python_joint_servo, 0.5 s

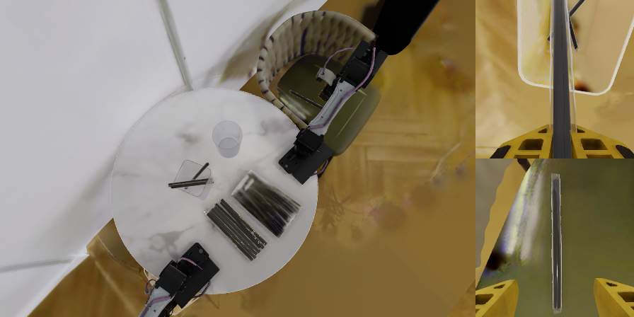R joints -80 134 70 -29 -25 -96, 129 -645 -100, 40 12 -91, 26 -97 -2, 56. L joints 103 170 46 38 -1 103, -47 510 -299, -2 6 -100, 0 -100 -6, 9. Camera -45 82 1112, 18 -17 -97, -70 -71 0
right.servo_j([-1.396, 2.347, 1.222, -0.503, -0.434, -1.668])
right.gripper.move(0.056)
left.servo_j([1.790, 2.973, 0.799, 0.663, -0.009, 1.796])
left.gripper.move(0.009)

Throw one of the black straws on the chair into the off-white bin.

left.servo_j([1.803, 2.998, 0.807, 0.616, -0.002, 1.802])
left.gripper.move(0.004)
